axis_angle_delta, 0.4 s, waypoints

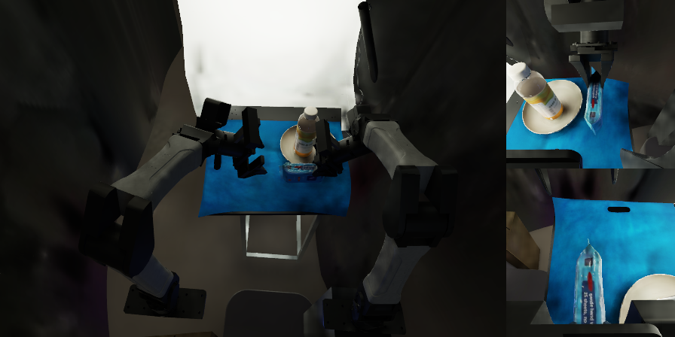R 367 -128 107, 1 73 -69, 100 4 6, 24. L 346 30 180, 21 -85 -48, -97 -15 -16, 74. Camera -123 27 852, 55 3 -84, 7 -100 1

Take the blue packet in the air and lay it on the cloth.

right position: 0.6 1.8 2.4; rotation: 0.23 -0.57 0.79 7.0; gripper: 1.2
left position: 0.5 -1.1 -0.8; rotation: -0.21 0.47 0.86 1.2
